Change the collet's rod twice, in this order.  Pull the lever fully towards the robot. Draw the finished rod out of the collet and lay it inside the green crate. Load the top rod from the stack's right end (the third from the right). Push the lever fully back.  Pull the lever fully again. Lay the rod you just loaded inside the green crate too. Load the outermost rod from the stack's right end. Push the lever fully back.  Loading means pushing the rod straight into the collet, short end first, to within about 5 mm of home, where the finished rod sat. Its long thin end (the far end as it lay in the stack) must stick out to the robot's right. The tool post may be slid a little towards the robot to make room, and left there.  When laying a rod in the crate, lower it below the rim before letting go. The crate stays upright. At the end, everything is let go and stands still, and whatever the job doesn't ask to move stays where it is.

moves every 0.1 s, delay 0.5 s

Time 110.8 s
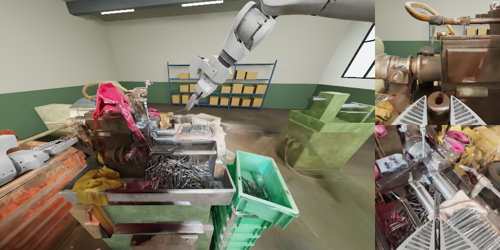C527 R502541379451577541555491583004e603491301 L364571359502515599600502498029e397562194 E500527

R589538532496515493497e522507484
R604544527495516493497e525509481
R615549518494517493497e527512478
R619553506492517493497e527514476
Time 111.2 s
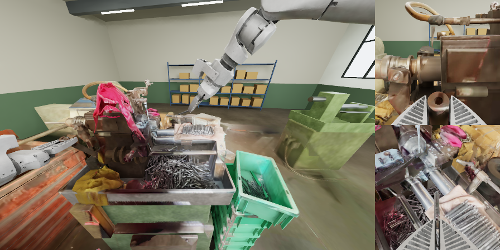C527 R510546383454579541559492580004e606492299 L364571359502515599600502498029e397562194 E500527

R618555493491517493497e525515475
R612556480491516494497e524515474
R603555470490514495496e522516474
R584547466491512496497e518515477
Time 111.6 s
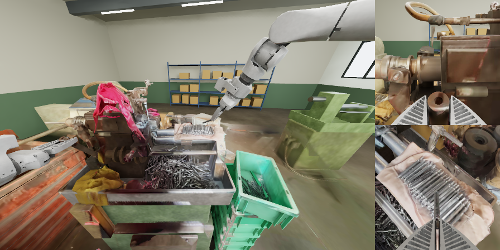C527 R551567392473587542575492566004e615496292 L364571359502515599600502498029e397562194 E500527

R567540467492510497497e514513481
R549530471494507498497e510510485
R530517482497504498497e506506490
R512505494e502502496
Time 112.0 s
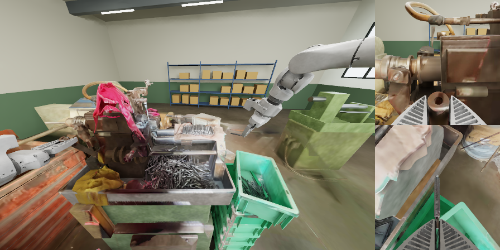C527 R597592383489594532587493549004e624502283 L364571359502515599600502498029e398562194 E500527

R504500500
R503499501
R503500501
R503500501
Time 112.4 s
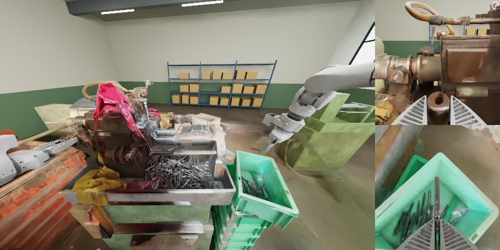C527 R617605371495597524591495540004e628506277 L364571359502515599600502498029e398562194 E500527

R503500500
R502500500
hold
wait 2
R500507502e500502502
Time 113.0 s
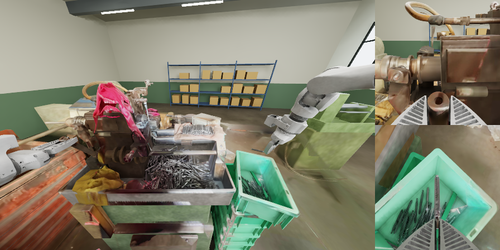C527 R617605371495597524591495540004e629506276 L364571359502515599600502498029e398562194 E500527

R498527508501498500497e500510506
R494554513502497500497e501521510
R492578512502497500497e501531513
R487593506503498501497e501539512
R485599498503499502497e502542509
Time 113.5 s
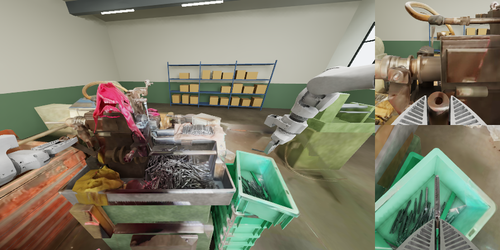C527 R618606371496597524591494540004e629508277 L364571359502515599600502498029e398562194 E500527

R485596489503501502497e501542505
R488585483502503502497e501539502
R490567479501504502497e501531499
R494543483500503502497e501520498
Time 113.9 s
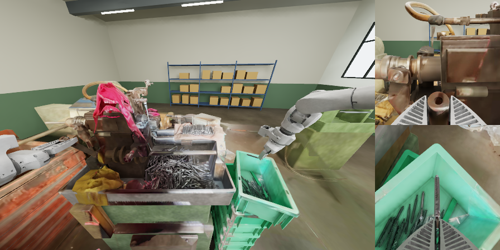C527 R617632378496595529589490543004e629517280 L364571359502515599600502498029e398562194 E500527

R496519491e500509498
R498504499
R499500501
R498499502
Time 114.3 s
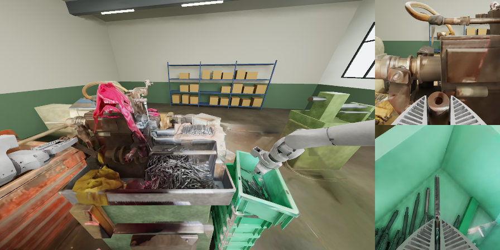C527 R613664374496594534591489541004e629530281 L364571359502515599600502498029e398562194 E500527

R498499502
hold
hold
hold
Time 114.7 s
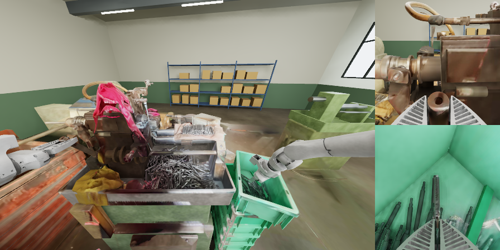C527 R612669372495594534591490540004e630534281 L364571359502515599600502498029e398562194 E500527

hold
hold
R500500500500500500514
R500500500500500500512
R500500500500500500510
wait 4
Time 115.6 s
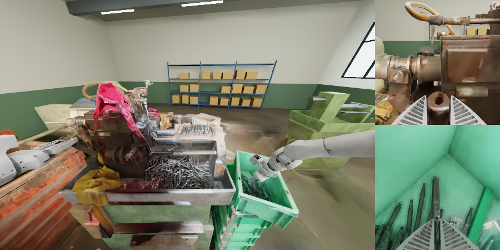C527 R612668372495594534591490540013e630534281 L364571359502515599600502498029e398562194 E500527

hold
hold
hold
hold
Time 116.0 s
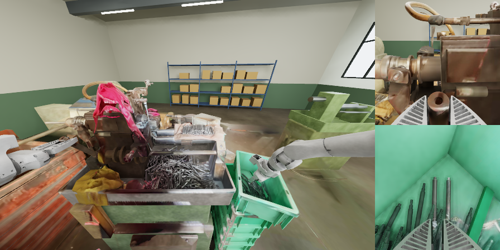C527 R612668372495594534591490540014e630534281 L364571359502515599600502498029e398562194 E500527

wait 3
R500476499498500500500
R500452499497500500500
R501438501496500500500
R501436501496500500500
R502436501496499499500
R501437501497498499500
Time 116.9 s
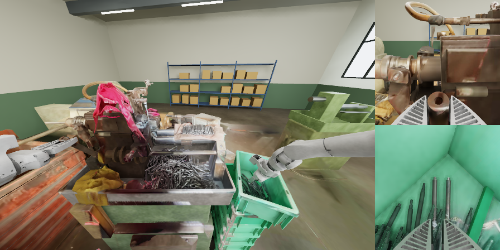C527 R612666372495594533591491540014e630532281 L364571359502515599600502498029e398562194 E500527

R498444504499492496500
R495450507501486493500
R493461507502482492500
R493470506502481492500
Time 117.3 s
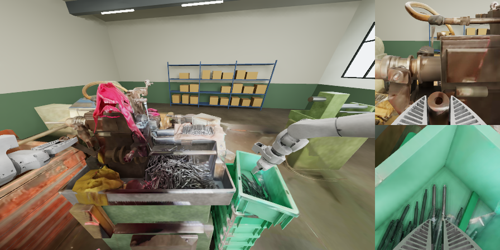C527 R611642372494596527591494541014e630522280 L364571359502515599600502498029e398562194 E500527

R493475506503481492500
R491475508504481493500
R490474508504481493500
R490474509504481493500e500491495
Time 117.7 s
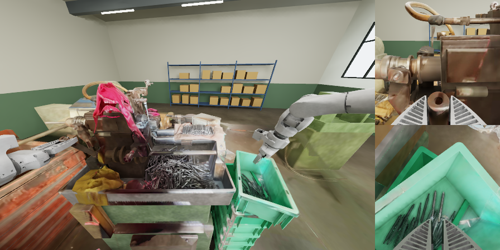C527 R608623374496596526582488556014e629513280 L364571359502515599600502498029e398562194 E500527

R491474508503481493500e500493495
R490475508503482493500
R489475509504482493500
R490476508504481493500
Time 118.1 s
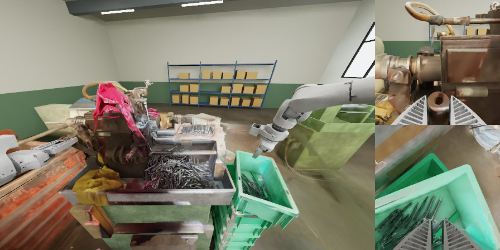C527 R604614377498596529563479574014e628507279 L364571359502515599600502498029e398562194 E500527

R489476508503481493500
R488476509503481492500e499495497
R487478509502481492500e499498500
R484480508502482493500
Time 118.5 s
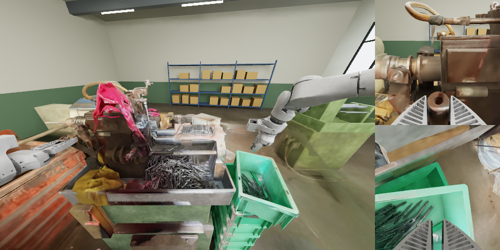C527 R600605380499595532539470587014e627503277 L364571359502515599600502498029e398562194 E500527

R484482508502482492500
R484480510502481492500
R483481510502481492500e494494506
R483481511502481491500e494495507
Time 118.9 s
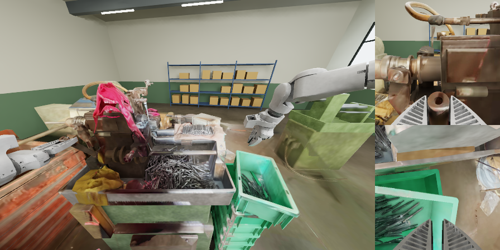C527 R595596383500594535512465593014e626498276 L364571359502515599600502498029e398562194 E500527

R482485509501482491500
R482486509500482491500
R481485510500481491500
R481485510501481491500
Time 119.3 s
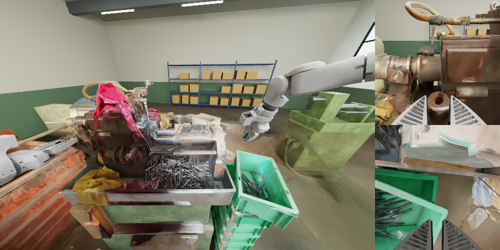C527 R587588387500593538483463591014e624495278 L364571359502515599600502498029e398562194 E500527

R482486510501481491500
R482486510501482491500
R481486510501482491500
R481487509500482491500
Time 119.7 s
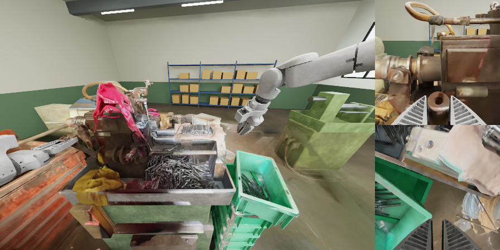C527 R579582391501592538456466583014e620492282 L364571359502515599600502498029e397562194 E500527

R482487509500481490500
R482487510501481490500
R482487510501482491500
R482486510500482491500
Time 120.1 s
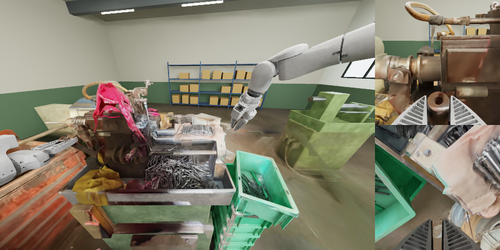C527 R570576395501592540433471568014e615489287 L364571359502515599600502498029e397562194 E500527

R481486510500482491500
R482487510501482491500
R482488510501481491500
R481487510500481491500
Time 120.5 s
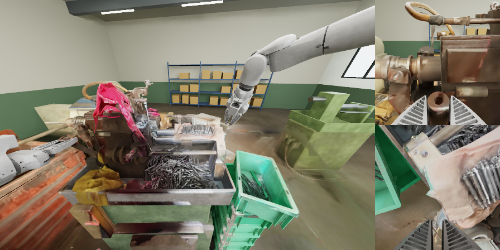C527 R562570399502591541415480548014e608487292 L364571359502515599600502498029e398562194 E500527

R481488510500482490500
R482488510501482490500
R490494506500489494500
R498499502500497498500
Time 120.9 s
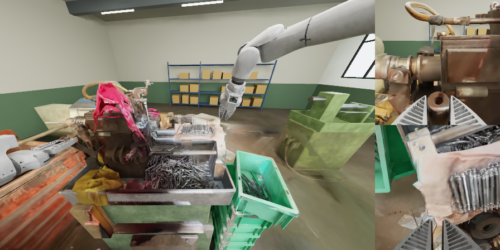C527 R554564403501591542403490524014e600486298 L364571359502515599600502498029e398562194 E500527

R502501501
R502500501
R503498502
R503497503
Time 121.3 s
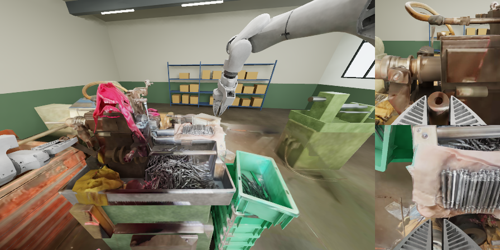C527 R546559406502590543400501502014e593486304 L364571359502515599600502498029e398562194 E500527

R502498502
R502499501
hold
hold
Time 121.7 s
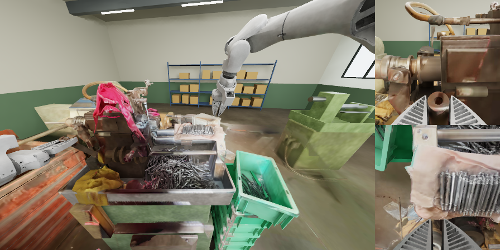C527 R546560405502591542400501502014e592486304 L364571359502515599600502498029e398562194 E500527

hold
R497517494496500496500e490503507
R490554478489501487500e470511520
R484583460482502480500e454521528
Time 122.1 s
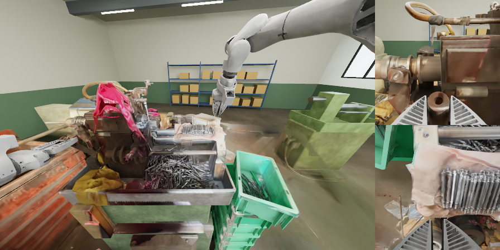C527 R547560406502590543400501502014e589487306 L364571359502515599600502498029e398562194 E500527

R485573461484501483500e458521524
R491538479492499492500e479512511
R497512493498499498500
R500503498
R501502499
hold
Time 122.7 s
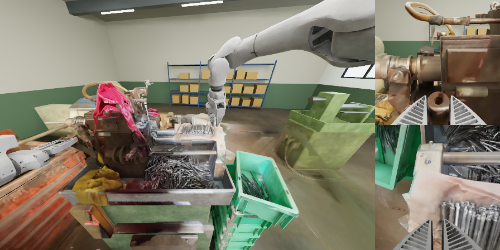C527 R543582395522594526403522502014e581491311 L364571359502515599600502498029e398562194 E500527

hold
hold
hold
hold
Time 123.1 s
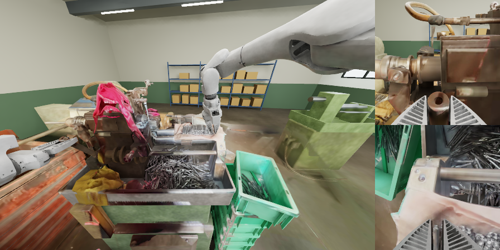C527 R542585393523594525403524501014e577493313 L364571359502515599600502498029e398562194 E500527

R501502500
R501503500
R501504500
R501505500e494494498
R501504499e493492497
R496498499
R497499500
R498502500
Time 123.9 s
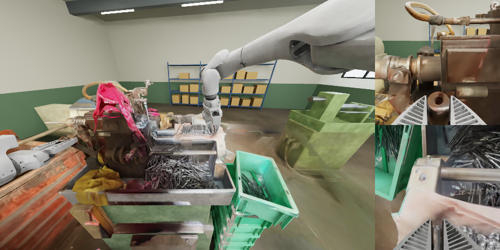C527 R543586394523594525403524501014e577492313 L364571359502515599600502498029e398562194 E500527

R498502499
R499503499
R499502500
R499503500e494498499
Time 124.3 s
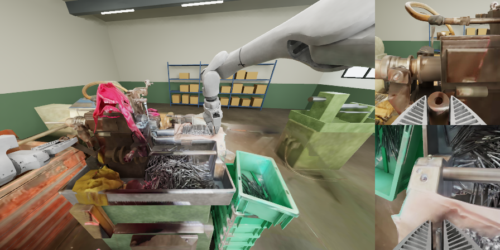C527 R544587394524594525403524502014e576491313 L364571359502515599600502498029e398562194 E500527

R499503499e494497499
R497500498
R497501498
R498501498
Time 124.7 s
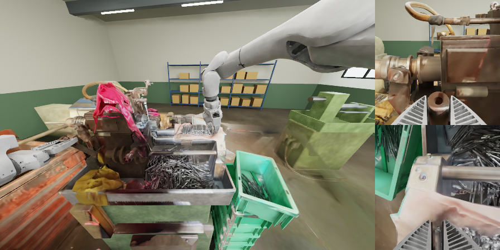C527 R543588395523594525403524502014e575491313 L364571359502515599600502498029e398562194 E500527

R498502498
R498502498
R498502498
R498502498
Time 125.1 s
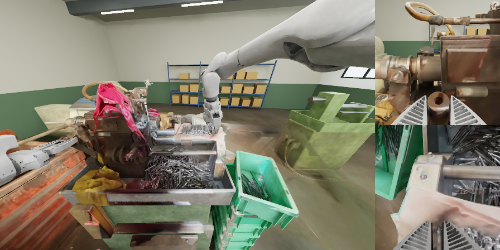C527 R544588395524594525403524502014e575491313 L364571359502515599600502498029e398562194 E500527

R498502498
R498503498
R498503498
R500500500
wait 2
R499501498
R499501498
R500501499500500500487
R499501499500500500487
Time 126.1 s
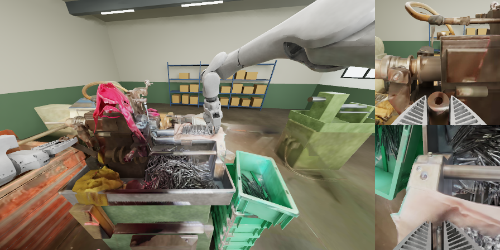C527 R544588396524594525403524502014e575491313 L364571359501515599600502498029e398562194 E500527

R499500499500500500494
R500500500500500500494
R500500500500500500494
hold
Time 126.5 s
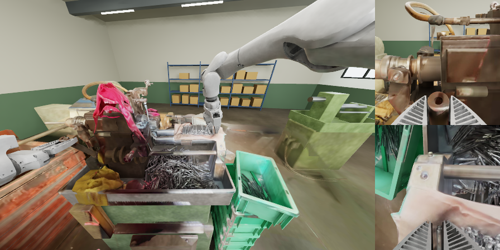C527 R544588396524594525403524501008e575491313 L364571359501515599600502498029e398562194 E500527

R500501500
R500500500
R500500500
R499500497
R498500495
R497499495
R497499495
R497498496
R497498496
R498498498
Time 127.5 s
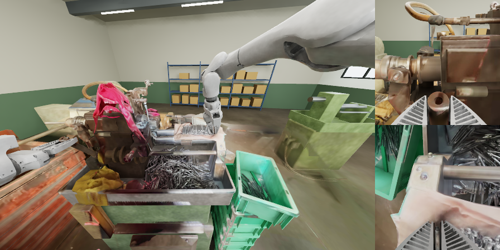C527 R544588395524594525403524501007e575490312 L364571359501515599600502498029e398562194 E500527

R498498499
R498498499
R498497498
R498497498
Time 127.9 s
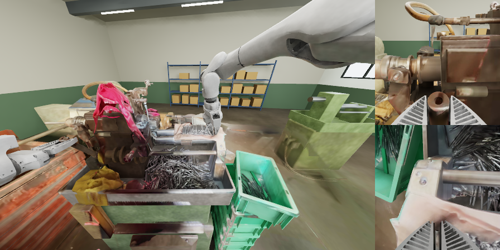C527 R543589393524594525403525501007e575489312 L364571359501515599600502498029e398562194 E500527

R498497498
R499498498
R499498498
R499498499
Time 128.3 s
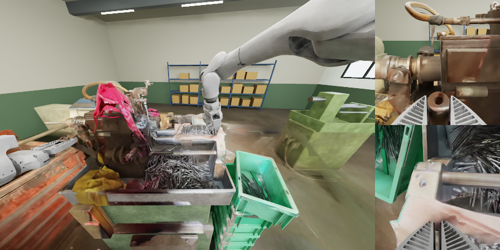C527 R543588392524594525403525501007e575488311 L364571359501515599600502498029e398562194 E500527

R499497499
R499497498
R498497498
R498498499
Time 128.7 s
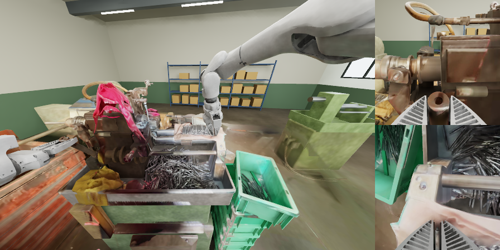C527 R543588390524594525403525501007e576487310 L364571359501515599600502498029e398562194 E500527

R499498501
R499498501
R499498501
R499498501
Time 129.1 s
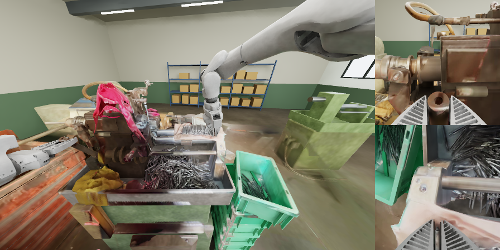C527 R543588389524594525403525501007e576486310 L364571359501515599600502498029e398562194 E500527

hold
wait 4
R500500500500500499514
R500500500500500499512
R500501500500500500511
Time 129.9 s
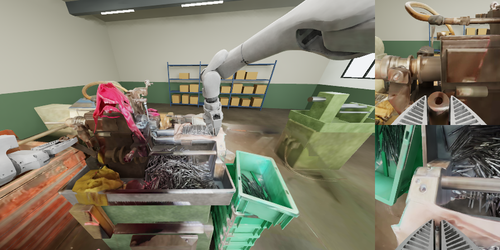C527 R543588389524594525403524501007e576486309 L364571359501515599600502498029e398562194 E500527

hold
hold
hold
hold
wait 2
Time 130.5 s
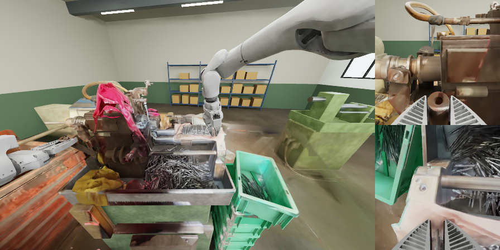C527 R543587390524594525403524501018e576486309 L364571359501515599600502498029e398562194 E500527

R500500502
R500500505
R500501505
R501501504
R501501503
R500501503
R500502503
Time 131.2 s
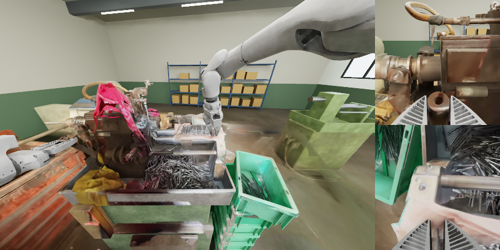C527 R543587391523594526403524502018e576486310 L364571359501515599600502498029e398562194 E500527

R500502502
R500501502
R500501502
R500501502
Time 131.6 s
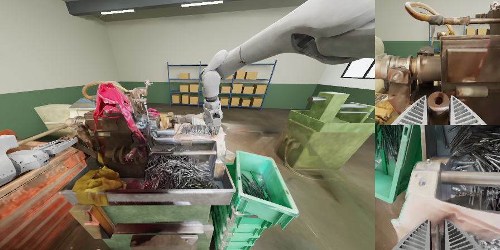C527 R543587392523594525403524502018e575488311 L364571359501515599600502498029e398562194 E500527

hold
R499501501
R499502501
hold
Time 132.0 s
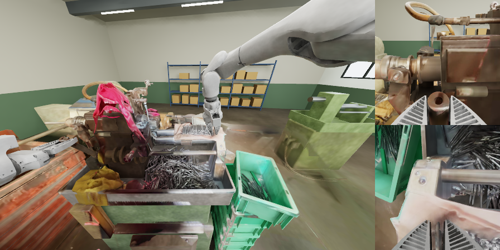C527 R543588394524594525403524502018e575489312 L364571359501515599600502498029e398562194 E500527

hold
R499501499
hold
hold
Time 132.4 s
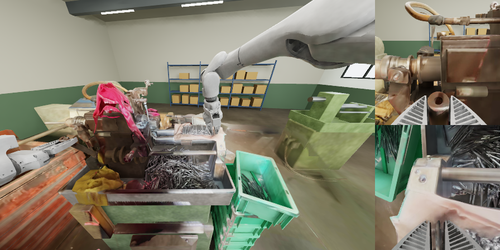C527 R543588394524594525403524502018e575490312 L364571359501515599600502498029e398562194 E500527

R500502499
hold
Re496500500
R500502500e496500501
R500500500
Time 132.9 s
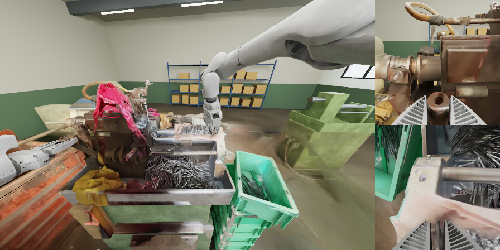C527 R543589394524594525403524502018e575490312 L364571359501515599600502498029e398562194 E500527

hold
hold
hold
hold
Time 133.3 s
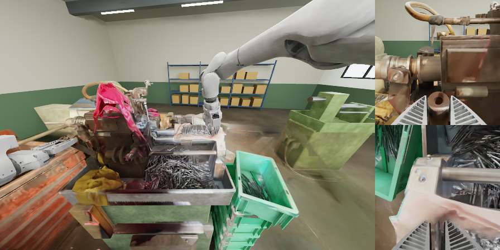C527 R543589394524594526403525501019e574490312 L364571359501515599600502498029e398562194 E500527

hold
hold
R500500500500500500482
R500500500500500500482
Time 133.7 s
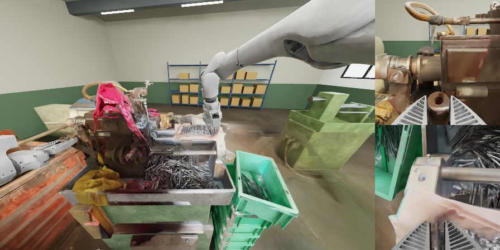C527 R543589394524594525403524501019e574490312 L364571359501515599600502498029e398563194 E500527

R500500500500500500493
R500500500500500500493
R500500500500500500494
hold
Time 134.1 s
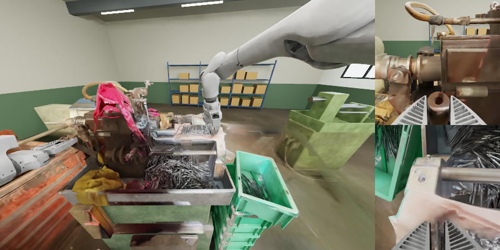C527 R543589394524594525403524501008e574490312 L364571359501515599600502498029e398563194 E500527

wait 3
R500490500
R500480500
R496479499501506504493
R490484496500512510493
R490486497500515512493
R492486498501516512493
R492486497501516511493e509485488
